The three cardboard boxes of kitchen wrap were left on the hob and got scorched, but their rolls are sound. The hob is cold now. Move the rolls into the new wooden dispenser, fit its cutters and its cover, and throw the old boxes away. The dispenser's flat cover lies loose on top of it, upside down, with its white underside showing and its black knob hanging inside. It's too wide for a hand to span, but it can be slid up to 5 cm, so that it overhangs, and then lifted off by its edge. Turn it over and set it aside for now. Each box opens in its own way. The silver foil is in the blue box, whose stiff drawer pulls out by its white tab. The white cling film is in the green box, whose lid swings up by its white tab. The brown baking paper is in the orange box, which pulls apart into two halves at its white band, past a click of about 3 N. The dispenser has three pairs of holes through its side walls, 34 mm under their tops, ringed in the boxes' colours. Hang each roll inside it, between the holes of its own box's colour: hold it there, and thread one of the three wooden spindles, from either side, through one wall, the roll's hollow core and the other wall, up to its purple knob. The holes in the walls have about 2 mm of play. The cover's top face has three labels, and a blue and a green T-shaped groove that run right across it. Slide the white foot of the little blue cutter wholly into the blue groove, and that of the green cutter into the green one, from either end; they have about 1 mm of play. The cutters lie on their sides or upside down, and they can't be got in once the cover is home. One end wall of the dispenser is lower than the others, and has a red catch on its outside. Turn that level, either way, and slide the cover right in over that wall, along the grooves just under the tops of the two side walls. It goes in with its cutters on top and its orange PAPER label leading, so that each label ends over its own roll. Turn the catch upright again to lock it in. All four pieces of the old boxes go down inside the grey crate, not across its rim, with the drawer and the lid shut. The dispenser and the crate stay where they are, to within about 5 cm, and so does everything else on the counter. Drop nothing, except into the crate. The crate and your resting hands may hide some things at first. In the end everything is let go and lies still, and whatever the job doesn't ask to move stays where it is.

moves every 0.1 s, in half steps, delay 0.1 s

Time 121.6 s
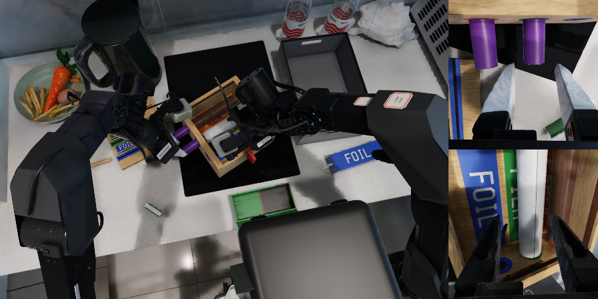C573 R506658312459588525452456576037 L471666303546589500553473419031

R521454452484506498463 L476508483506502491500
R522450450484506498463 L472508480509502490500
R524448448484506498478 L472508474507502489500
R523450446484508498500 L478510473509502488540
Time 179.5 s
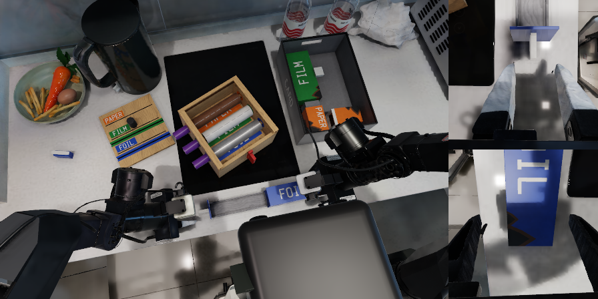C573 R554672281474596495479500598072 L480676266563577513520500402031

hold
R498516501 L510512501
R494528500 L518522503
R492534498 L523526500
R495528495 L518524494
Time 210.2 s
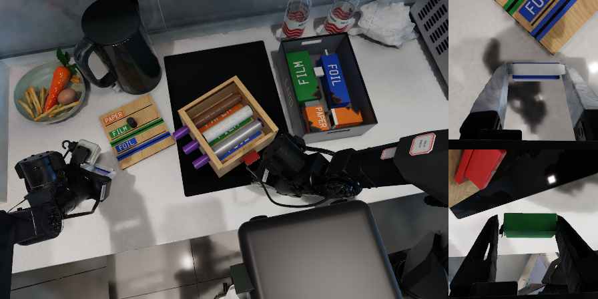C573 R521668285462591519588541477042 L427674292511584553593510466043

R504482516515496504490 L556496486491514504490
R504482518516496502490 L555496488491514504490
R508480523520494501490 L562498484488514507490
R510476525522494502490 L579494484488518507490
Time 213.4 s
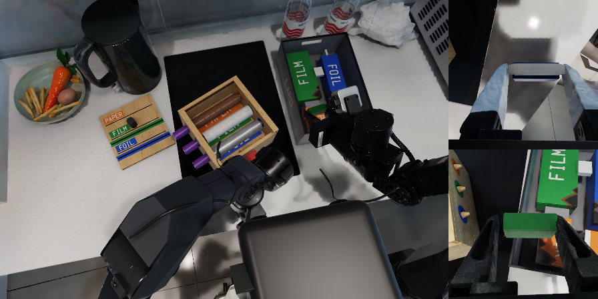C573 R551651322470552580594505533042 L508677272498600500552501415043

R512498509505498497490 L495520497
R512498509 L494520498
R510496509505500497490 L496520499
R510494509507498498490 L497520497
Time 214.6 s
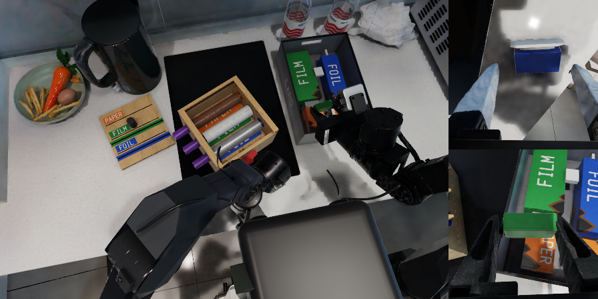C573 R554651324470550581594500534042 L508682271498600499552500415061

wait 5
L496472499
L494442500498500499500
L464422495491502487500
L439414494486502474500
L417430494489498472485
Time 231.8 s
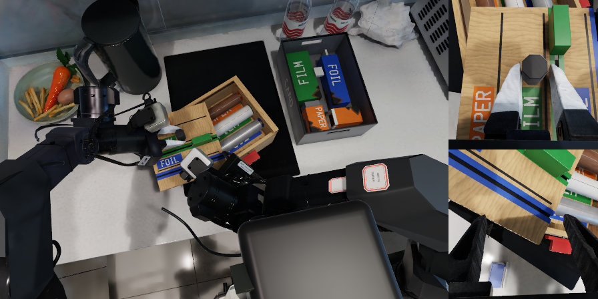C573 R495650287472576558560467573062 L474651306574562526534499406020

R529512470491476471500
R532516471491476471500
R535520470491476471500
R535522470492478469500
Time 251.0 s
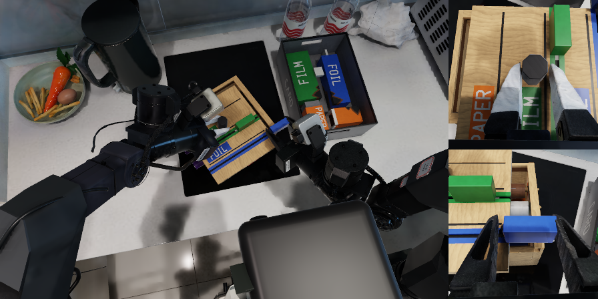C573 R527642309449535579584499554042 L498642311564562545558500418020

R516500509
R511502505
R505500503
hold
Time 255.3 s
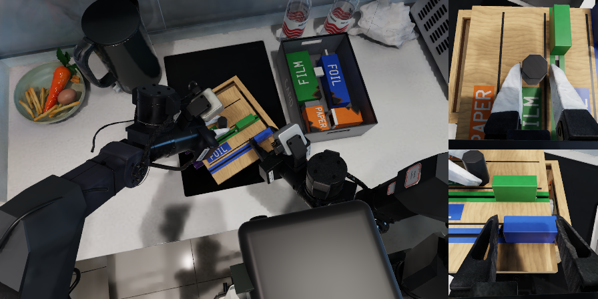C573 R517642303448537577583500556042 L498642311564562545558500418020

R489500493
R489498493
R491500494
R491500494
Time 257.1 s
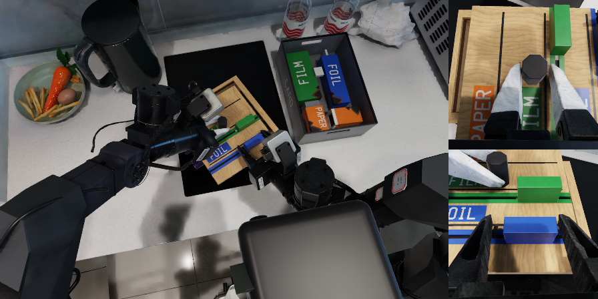C573 R513642300448537577583501556053 L498642311564562545558500418020

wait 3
R512492485
R523484469
R524476471498496499490
R519472482497494497490
R533480507491496494494
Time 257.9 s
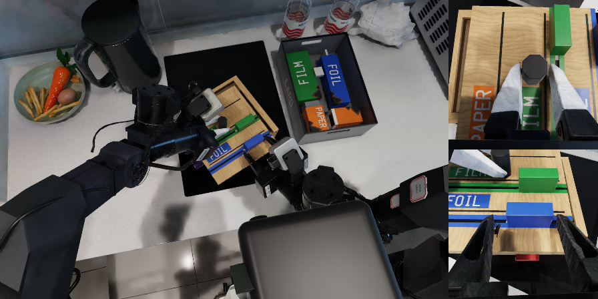C573 R517640295448540575582499557044 L498642311564562545558500418020

R547486525490496491500
R565492534489500493500
R573498530489502493500
R576504525488504491500
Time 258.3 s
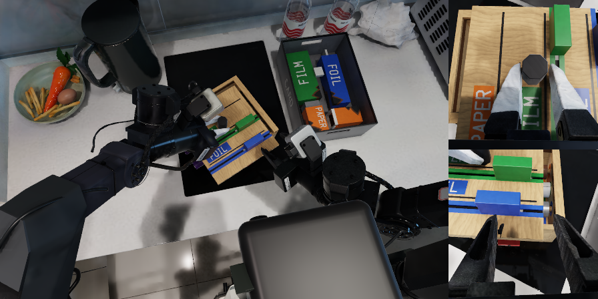C573 R527639299448549569580500560044 L498642311564562545558500418020

R574506516488504491500 L519506482
R572506509488504493500 L538512465
R544500506494502498500 L554516446
R517496505 L557518441498500499490
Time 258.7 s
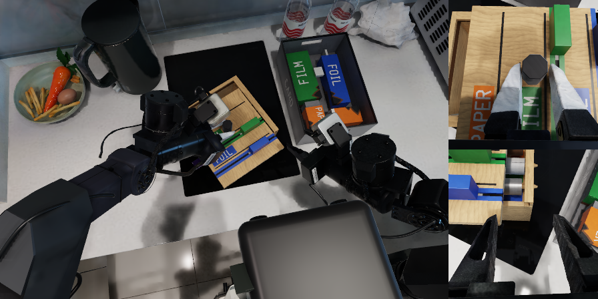C573 R539640301452557566581500559044 L503644306564562546558500419020

L542510458
L542508458
L549508457
L542508459
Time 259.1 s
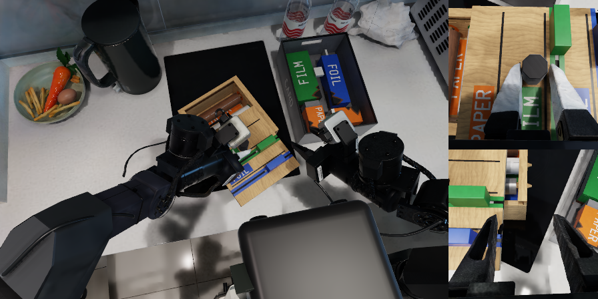C573 R540640301451557566581501559044 L512646298563562547560500420020

L543512456
L548516453
L544512460
L539520461
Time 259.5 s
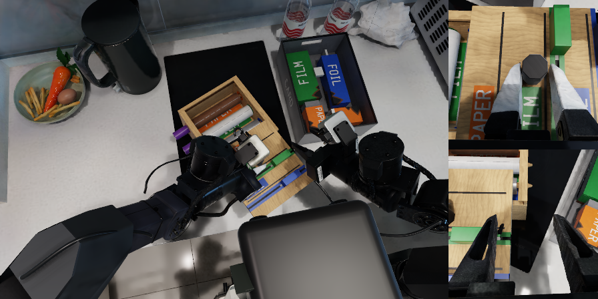C573 R539640301451557566581501559044 L520649290564562545558500419020

L534522468
L534524466
L526518472
L511522489
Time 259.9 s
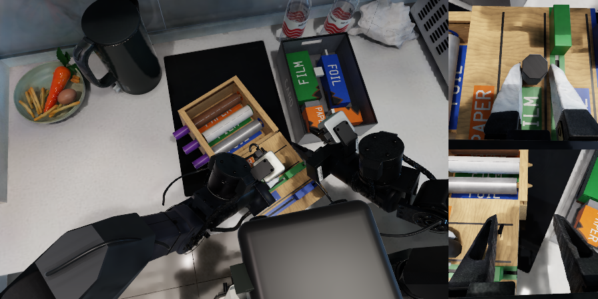C573 R539640301451557566581501559044 L525653285564562545558500418020

L502522501
L497524503
L495522505
L495520505
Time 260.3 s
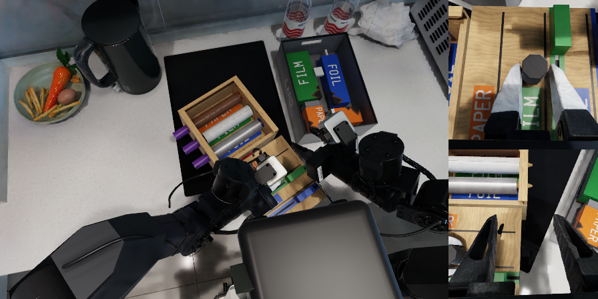C573 R539640301451557566581501559044 L526656285564562546558499419020

L495518503
L495518503
L498518501
L498512501
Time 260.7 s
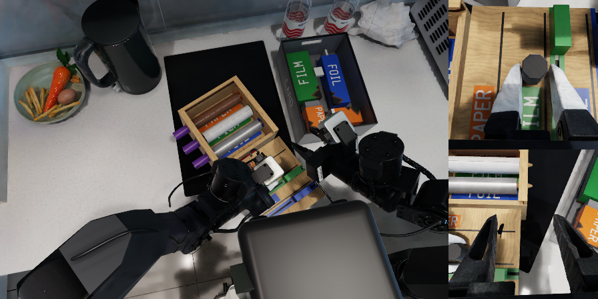C573 R539640301451557566581501559044 L525659286564562546559500419020

L498506499
hold
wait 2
L495500505
L491500510
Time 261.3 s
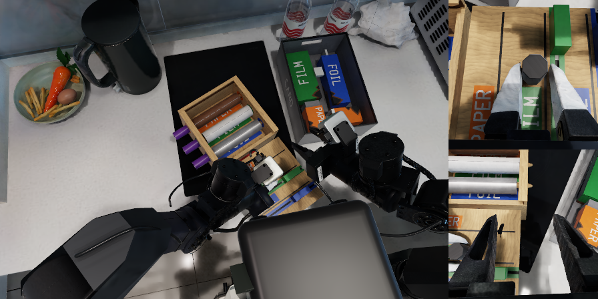C573 R539640301451557566581501559044 L525659286564562545558499419020

L491500512
L493498512
L493496512
L493496512
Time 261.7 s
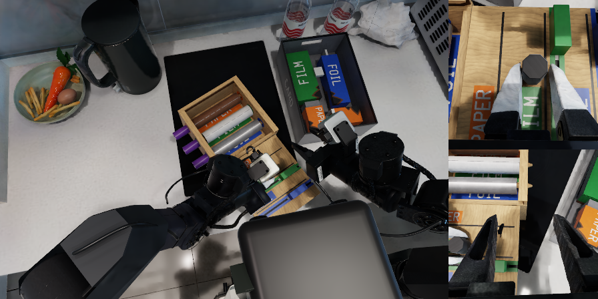C573 R539640301451557566581500559044 L523660288564562545558499419020

L492496514
L491496518
L488496522
L485496525504494501490
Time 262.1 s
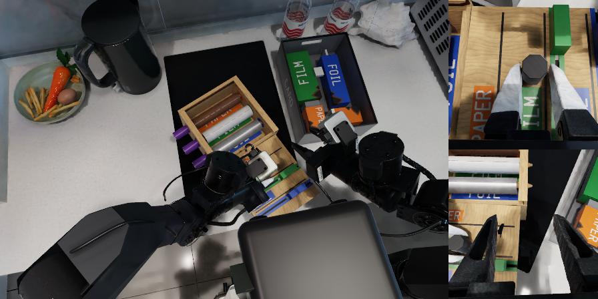C573 R539640301451557566581500559044 L523660288566562543556497417020

L482496528504494501490
L482496530506494502490
L479496534505494503490
L500500500500500500490
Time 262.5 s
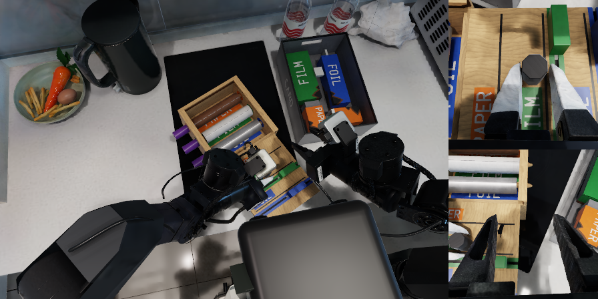C573 R539640301451557566581500559044 L523660288567562541555496417020

hold
L497500503
L497500503
L499500504
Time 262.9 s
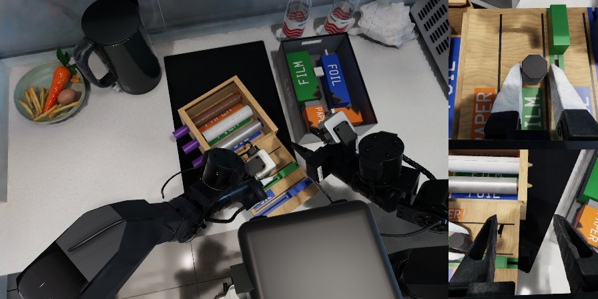C573 R539640301451557566581500559044 L523660288567562541555496417020

L502498501504498501490
L505496497
L507494496506498502490
L510490494508498502490
L508492494
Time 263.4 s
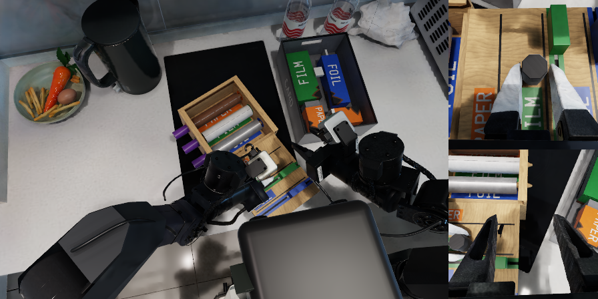C573 R539640301451557566581500559044 L523660288565562545557500418020

L505494495
L503496497
L503496497
L503496497
L501496498
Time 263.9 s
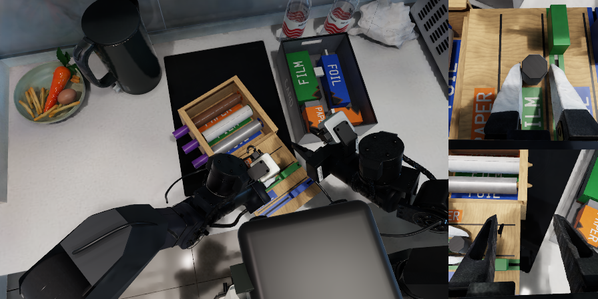C573 R539640301451557566581500559044 L524659288565561545557501418020

L501498498
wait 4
L497500505
L493500511500502500490
L491500512
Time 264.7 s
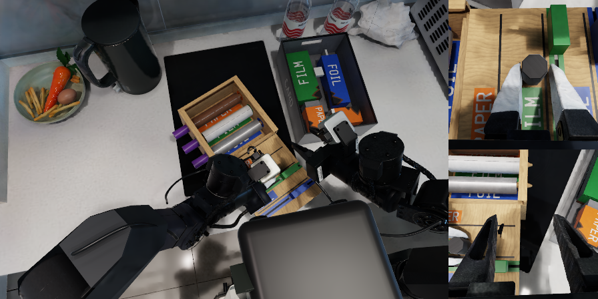C573 R539640301451557566581500559044 L524659287565561545556501417020

L490500516
L490498516
L490498516
L491500516
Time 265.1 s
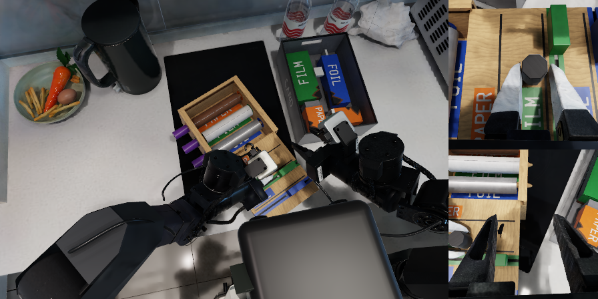C573 R539640301451557566581500559044 L522659289565561545556501417020

L491500516
L491500516
L489500518
L489500518
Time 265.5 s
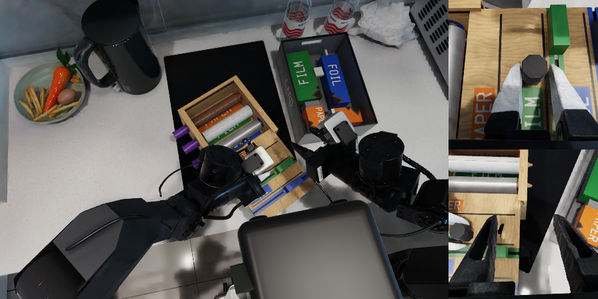C573 R539640301451557566581500559044 L521659291565561545556501417020

L491500516
L491500516
L491500516
L491500516
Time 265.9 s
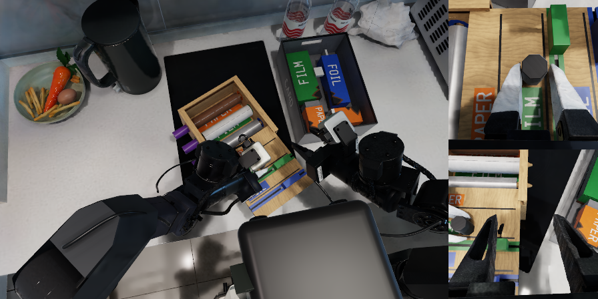C573 R539640301451557566581500559044 L520659294565561545556501417020

L490500516
L489500518
L490500516
L491500516
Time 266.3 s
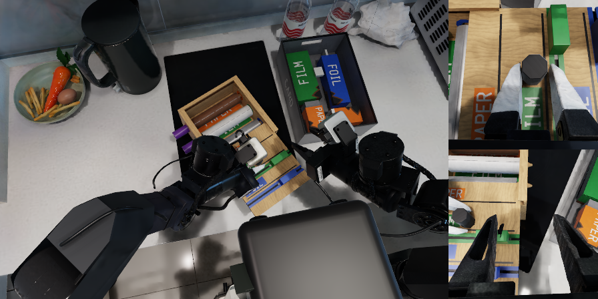C573 R539640301451557566581500559044 L518659296565561545556501417020

L491500516
L491500516
L490502516
L490502516
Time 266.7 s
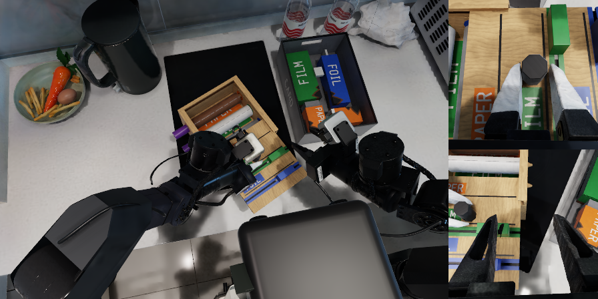C573 R539640301451557566581500559044 L517659298565561545556501417020

L490500516
L491500516
L491500516
L491502516
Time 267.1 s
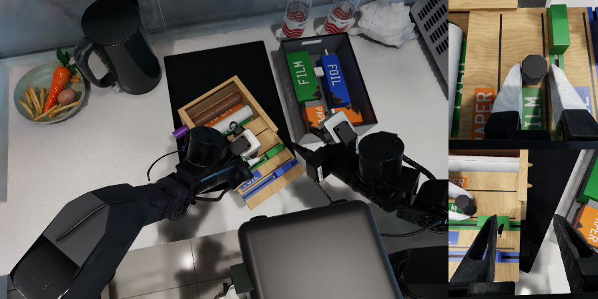C573 R539640301451557566581500559044 L515659300565561545556501417020

L490502516
L490502516
L490502516
L490502516
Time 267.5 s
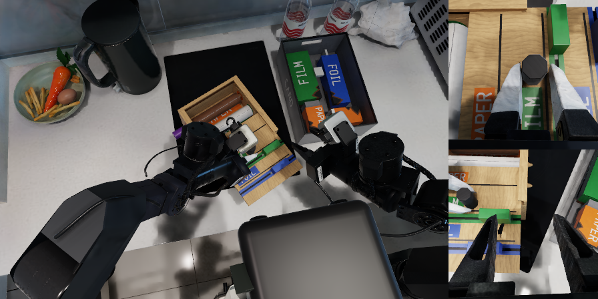C573 R539640301451557566581500559044 L514659302565561545556501417020

L490502516
L492502514
L490502514
L490500516
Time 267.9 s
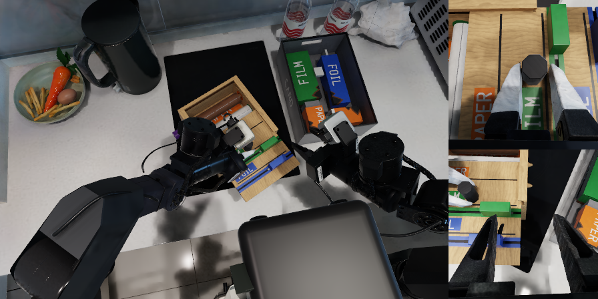C573 R539640301451557566581500559044 L513659304565561545556501417020

L490500516
L490502516
L490502516
L490502516
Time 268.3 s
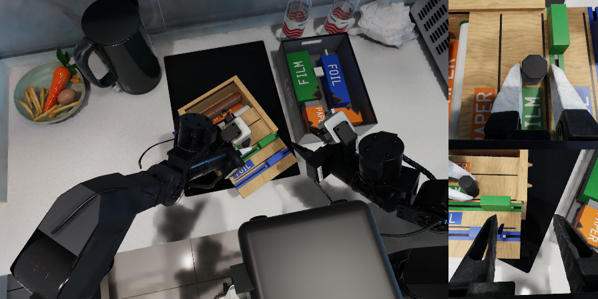C573 R539640301451557566581500559044 L511659306565561545556501417020

L491502516
L491502516
L490502516
L489500518
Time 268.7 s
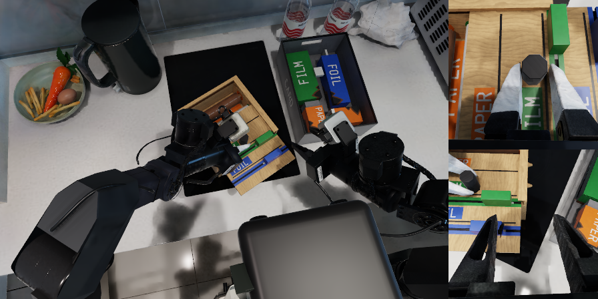C573 R539640301451557566581500559044 L510659308566561544555501417020

L487500519
L489500518
L489502518
L490502516
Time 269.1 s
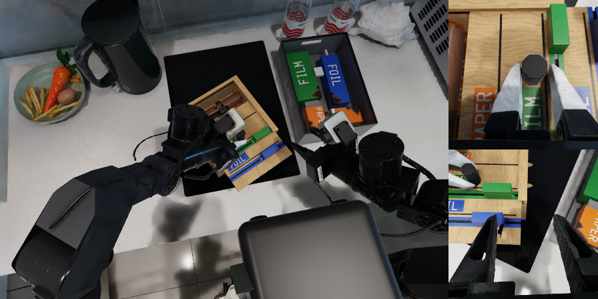C573 R539640301451557566581500559044 L508659310565561544556501417020

L490502516
L489500518
L489500518
L489500518
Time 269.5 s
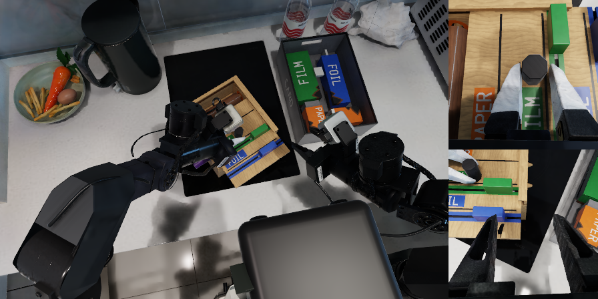C573 R539640301451557566581500559044 L507659312565561544556501417020

L489502518
L489502518
L489500518
L489500520
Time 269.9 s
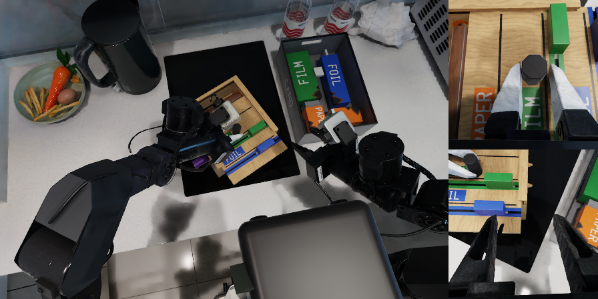C573 R539640301451557566581500559044 L506659314566561544556501417020

L487502519
L489502518
L489500518
L489500518
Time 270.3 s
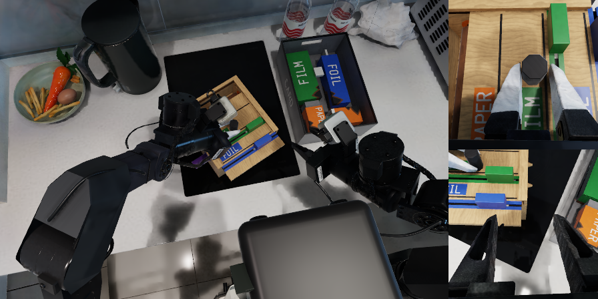C573 R539640301451557566581500559044 L504659316565561544556501417020

L489502518
L489502518
L489500518
L489500518
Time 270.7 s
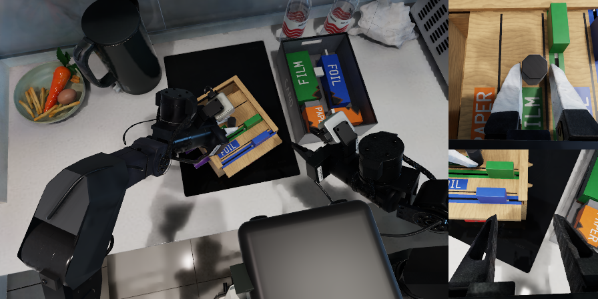C573 R539640301451557566581500559044 L503659319565561544556501417020

L489502518
L489502518
L490502516
L489502518
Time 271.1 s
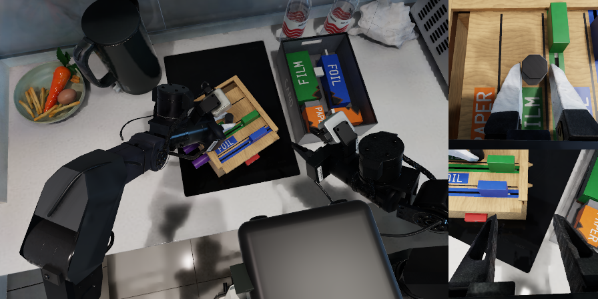C573 R539640301451557566581500559044 L501659321565561544556501417020

L489500518
L489502518
L490502516
L489502518
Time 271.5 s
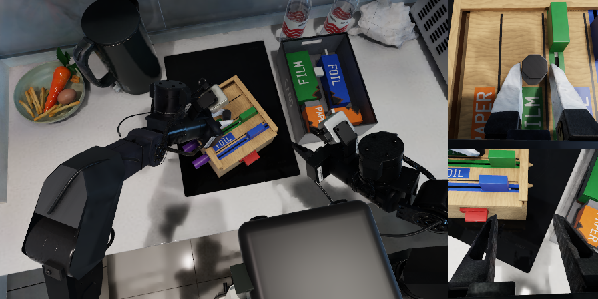C573 R539640301451557566581500559044 L500659323565561544556501417020

L489502518
L493502512
L496502507
L496502507
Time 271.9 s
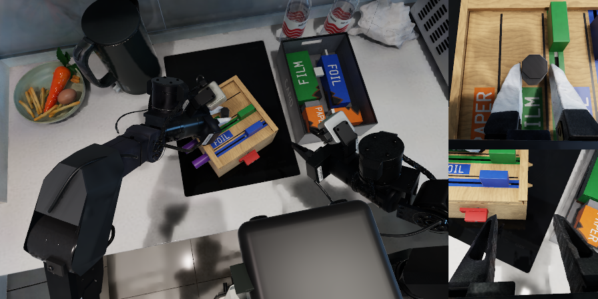C573 R539640301451557566581500559044 L499659324565561544556500417020

L496502507
L496500507
L496500507
L496498507
L496498507
R480516497491500494500 L496500507501500498523
R458532493485502488500 L496500507501500498523
R440542490481500485500 L494502507502500501518
R435544489479500484500 L497510497
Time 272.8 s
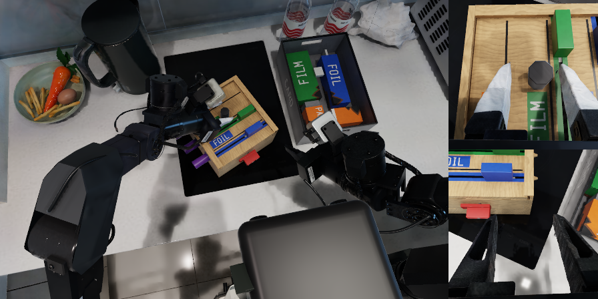C573 R534646300456565562581500558044 L499657326566560546556502417041

R437544489479500484500 L499508496
R434542491479500484500 L487494488
R436544491479500484500 L474482481
R436542491479500484500 L468472479
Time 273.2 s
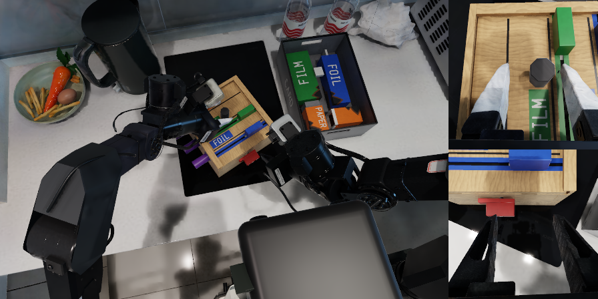C573 R522654298464578551582500557044 L497657324566560545556501417041

R446536492483500487500 L460472464497496503500
R454528494486500490500 L453478450494492507500
R462524496488502491500 L452480446492490506500
R476512498493500496500 L452484446492488508500
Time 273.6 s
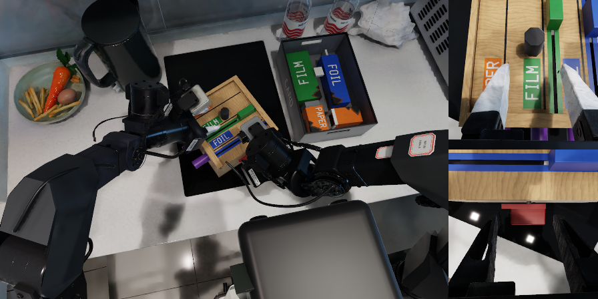C573 R514661296472586542583500556044 L489653316563563545558500419041

R488506499 L451492441491486510500
L454496440491486510500
L454502440491486510500
L452506440491486510500
